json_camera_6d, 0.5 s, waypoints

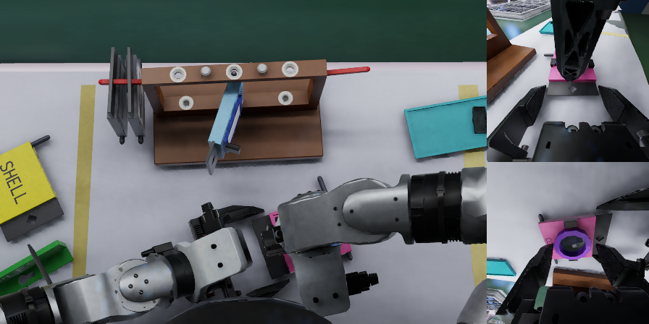R 69 80 818, 2 15 99, -98 22 -1, 63. L 30 100 835, 85 -19 49, 34 92 -21, 82. Camera 847, -1 -22 -98
{"right": {"position": [0.069, 0.080, 0.818], "rotation": [0.216, 0.965, -0.148, -0.976, 0.216, -0.015], "gripper": 0.063}, "left": {"position": [0.030, 0.100, 0.835], "rotation": [0.412, -0.348, -0.842, 0.335, 0.917, -0.215], "gripper": 0.082}}

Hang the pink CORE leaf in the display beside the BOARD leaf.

{"right": {"position": [0.069, 0.074, 0.786], "rotation": [0.196, 0.969, -0.149, -0.981, 0.196, -0.011], "gripper": 0.063}, "left": {"position": [0.011, 0.104, 0.826], "rotation": [0.414, -0.345, -0.842, 0.333, 0.919, -0.213], "gripper": 0.082}}
